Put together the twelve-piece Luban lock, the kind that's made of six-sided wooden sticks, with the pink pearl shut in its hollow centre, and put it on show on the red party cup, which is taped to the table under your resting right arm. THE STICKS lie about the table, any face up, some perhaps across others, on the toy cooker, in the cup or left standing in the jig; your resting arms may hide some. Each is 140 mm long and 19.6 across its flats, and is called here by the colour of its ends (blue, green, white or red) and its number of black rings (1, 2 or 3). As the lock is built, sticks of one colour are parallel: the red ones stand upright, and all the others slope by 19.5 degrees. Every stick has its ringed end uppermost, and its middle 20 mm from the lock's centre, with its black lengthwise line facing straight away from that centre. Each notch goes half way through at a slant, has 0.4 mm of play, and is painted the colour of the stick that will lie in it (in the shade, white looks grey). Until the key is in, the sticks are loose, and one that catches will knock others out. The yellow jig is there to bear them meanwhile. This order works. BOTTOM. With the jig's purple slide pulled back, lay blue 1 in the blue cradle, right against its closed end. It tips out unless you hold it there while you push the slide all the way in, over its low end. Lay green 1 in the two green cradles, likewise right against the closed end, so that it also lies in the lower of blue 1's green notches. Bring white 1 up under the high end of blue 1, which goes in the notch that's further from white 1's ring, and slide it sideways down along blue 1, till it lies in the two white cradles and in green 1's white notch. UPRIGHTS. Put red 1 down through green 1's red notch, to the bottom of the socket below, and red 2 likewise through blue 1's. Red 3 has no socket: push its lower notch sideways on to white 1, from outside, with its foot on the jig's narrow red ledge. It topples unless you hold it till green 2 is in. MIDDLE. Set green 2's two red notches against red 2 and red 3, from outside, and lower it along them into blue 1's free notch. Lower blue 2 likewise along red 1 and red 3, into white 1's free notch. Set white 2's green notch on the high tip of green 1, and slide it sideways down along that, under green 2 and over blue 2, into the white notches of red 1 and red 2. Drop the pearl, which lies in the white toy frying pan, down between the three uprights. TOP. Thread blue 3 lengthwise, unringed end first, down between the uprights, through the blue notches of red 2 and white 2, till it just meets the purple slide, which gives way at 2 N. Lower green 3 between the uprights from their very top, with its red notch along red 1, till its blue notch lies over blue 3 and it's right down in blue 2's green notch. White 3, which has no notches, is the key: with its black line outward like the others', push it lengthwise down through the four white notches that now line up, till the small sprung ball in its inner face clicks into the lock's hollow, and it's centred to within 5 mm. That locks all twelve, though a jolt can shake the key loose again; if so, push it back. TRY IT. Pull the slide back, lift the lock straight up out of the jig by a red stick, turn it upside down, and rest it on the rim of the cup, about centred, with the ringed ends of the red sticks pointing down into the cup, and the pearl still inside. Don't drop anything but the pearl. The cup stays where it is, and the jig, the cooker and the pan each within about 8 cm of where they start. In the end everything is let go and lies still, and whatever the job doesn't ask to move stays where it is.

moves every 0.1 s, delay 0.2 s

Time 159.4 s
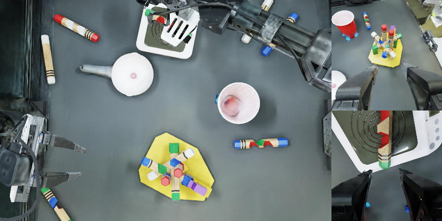C585 R502699312500600498553502585038 L450654232583553483480500402035

R499512500
R499510500
R499509500
R499509500
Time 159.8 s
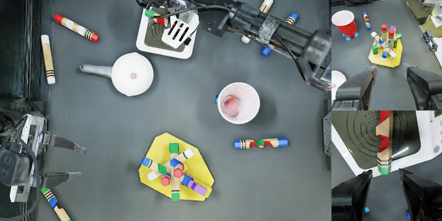C585 R502704312500600498554502584038 L450654232583553483480500402035

R499510499
R499508499
R498503500
R497499501
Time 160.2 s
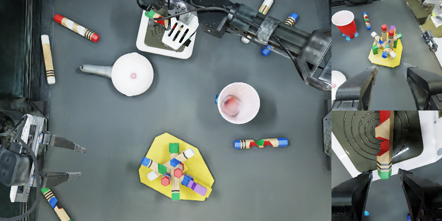C585 R502706312500600498554502584038 L450654232583553483480500402035

R497499501
R496497501
R496497502
R496496502
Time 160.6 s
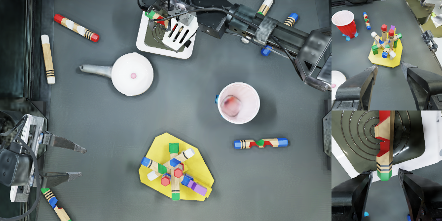C585 R502708311501600497554502584038 L450654232583553483480500402035

R496497502
R497498501
R498498501
hold
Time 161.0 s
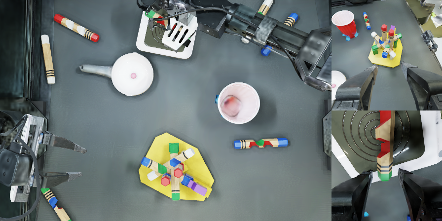C585 R502707312500600497553502585038 L450654232583553483480500402035

hold
hold
R500500500500500501462
R500500500500500500462
R500501500500500500476
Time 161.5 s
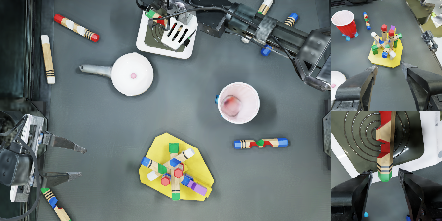C585 R501707312499600498553502585031 L450654232583553483480500402035

R501500500500500500479
R501500500500500500479
R501500500500501500479
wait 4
R497493498501500501490 L500502501
R493487497502500502490 L500504503500499500500
R494475496502500503490 L503505506501500494500
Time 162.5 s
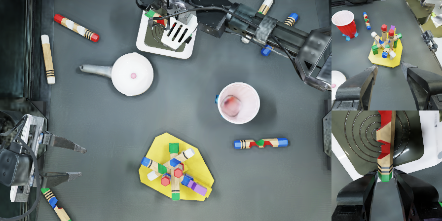C585 R501707312499600498553502585021 L450654232583553483480500402035

R495464494503500502490 L507505507502501488500
R495459489509503505490 L509506509503501485500
R494460482514506508490 L509508509503500485500
R494467477517506512490 L509509509504499486500
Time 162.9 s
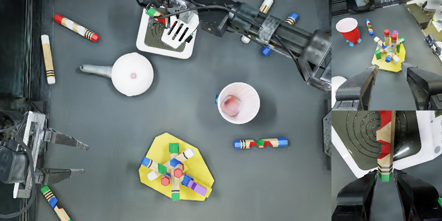C585 R502702312499600499555501583021 L452653234588544483479505402035

R495476475517505513490 L509510507506500486500
R496479476516504516490 L509509507509499486500
R497481476516503517490 L509508507510498487500
R497481477514502520490 L509508508512497489500
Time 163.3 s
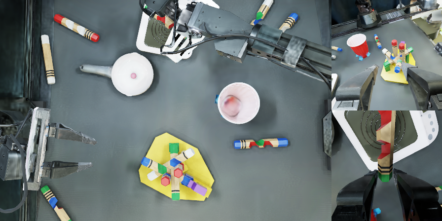C585 R501693305487597518564494577021 L456654237595528486481516403035

R496481476512501521490 L508509509513495490500
R496482475508499522490 L508508508513493492500
R496483475507498522490 L507508507511492495500
R497484475504497522490 L506507508511492497500
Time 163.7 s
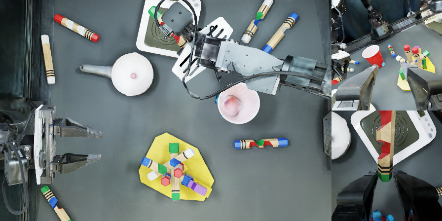C585 R501687298466588533569499572021 L460654240599514493488537408035

R496485474502496522490 L506507509513491497500
R497485475500496522490 L506506508514491498500
R497485476498495522490 L505505506515492499500
R497487476496494521490 L505505506515492501500
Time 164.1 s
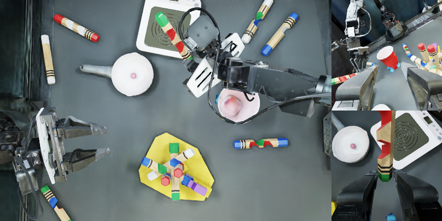C585 R501682290443574536567516572021 L463654243600508505500552415035

R498488477494494520490 L505503505515492501500
R498487476492494519490 L506501504514491501500
R499488477490493518490 L506500504514491502500
R499489478488493517490 L505500504514491503500
